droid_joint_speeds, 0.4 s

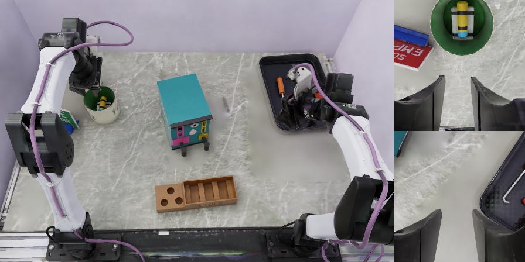R joints -8 77 59 -31 -36 -34, 347 -269 180, 60 51 -62, 65 -76 -1, 42. L joints 0 112 110 -67 -1 -1, 423 313 184, 35 1 -94, 2 -100 0, 31. Camera -174 22 975, 50 -3 -87, -2 -100 3

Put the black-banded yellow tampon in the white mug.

[0.00, 0.00, 0.00, 0.00, 0.00, 0.00, 0.54, 0.00, 0.00, -0.01, 0.00, 0.00, 0.01, 0.67]
